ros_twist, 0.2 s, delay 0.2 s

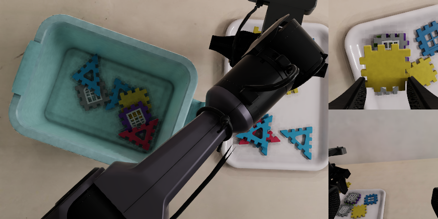R 188 -281 225, 99 11 -12, 9 -99 -12, 100. L 388 -88 81, 17 -16 -97, -23 -97 12, 44. Camera 264 103 729, 5 -6 -100, 3 -100 7

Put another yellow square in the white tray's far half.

right_twist: {linear: {x: 0.000, y: 0.000, z: 0.000}, angular: {x: 0.00, y: 0.00, z: 0.00}}
right_gripper: {position: 0.100}
left_twist: {linear: {x: 0.005, y: -0.015, z: -0.027}, angular: {x: 0.01, y: -0.02, z: 0.01}}
left_gripper: {position: 0.038}
